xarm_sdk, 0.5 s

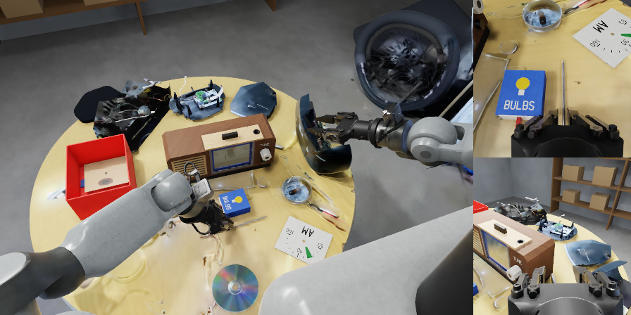R 549 -229 194, 76 47 -45, 56 -82 9, 46. L 415 61 14, 1 -53 -85, -100 -2 0, 16. Camera -6 195 891, 58 -20 -79, -33 -94 0
right.set_servo_cartesian([548.6, -229.3, 193.6, 169.0, -62.8, 44.3])
right.set_gripper_position(436)
left.set_servo_cartesian([415.2, 61.2, 14.2, -179.8, -32.0, -88.9])
left.set_gripper_position(153)

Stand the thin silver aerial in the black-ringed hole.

right.set_servo_cartesian([548.8, -229.5, 193.6, 168.7, -62.8, 44.5])
right.set_gripper_position(441)
left.set_servo_cartesian([414.0, 61.5, 8.6, -179.8, -32.2, -89.2])
left.set_gripper_position(0)
